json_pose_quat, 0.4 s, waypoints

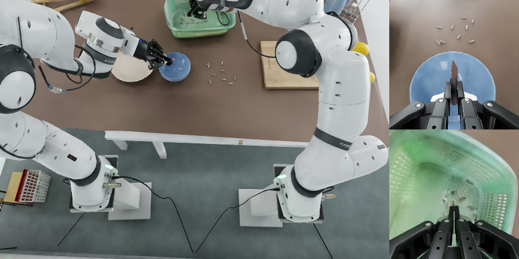R 692 54 68, 16 51 -85, 83 39 39, 4. L 417 126 87, 7 -76 -65, -100 -10 1, 11. Camera -199 -11 923, 37 2 -93, 5 -100 0
{"right": {"position": [0.692, 0.054, 0.068], "rotation": [0.059, -0.479, -0.833, -0.271], "gripper": 0.004}, "left": {"position": [0.417, 0.126, 0.087], "rotation": [0.284, 0.672, -0.610, 0.309], "gripper": 0.011}}

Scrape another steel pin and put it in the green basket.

{"right": {"position": [0.707, 0.063, 0.040], "rotation": [0.009, -0.450, -0.853, -0.265], "gripper": 0.000}, "left": {"position": [0.417, 0.127, 0.088], "rotation": [0.284, 0.674, -0.608, 0.307], "gripper": 0.000}}
